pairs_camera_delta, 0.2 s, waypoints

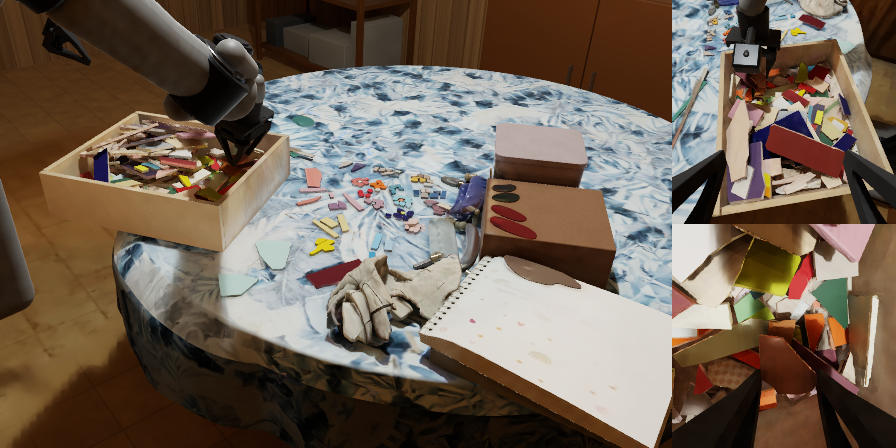R -181 -129 1211, -21 72 66, 48 -51 71, 40. L -415 -309 1155, 70 71 3, -45 47 -76, 89. Camera 605, 1 -85 -53

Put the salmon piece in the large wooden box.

R: position x=-1 y=+1 z=+4 rotation rx=+0.5 ry=-0.5 rz=-0.4 grip=-40 | L: position x=+0 y=+0 z=+0 rotation rx=+0.0 ry=+0.1 rz=+0.0 grip=-1
